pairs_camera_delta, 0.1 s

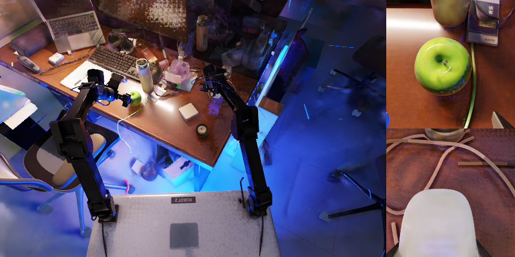R 132 -211 1118, 23 -9 97, 94 27 -20, 59. L -342 -152 1014, 28 -4 96, 90 37 -25, 87. Camera 886, 0 -54 -84

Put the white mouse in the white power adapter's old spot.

R: position x=+11 y=-7 z=+7 rotation rx=+1.0 ry=+0.0 rz=+0.4 grip=-16 | L: position x=+0 y=+0 z=+0 rotation rx=+0.0 ry=-0.1 rz=+0.0 grip=+1
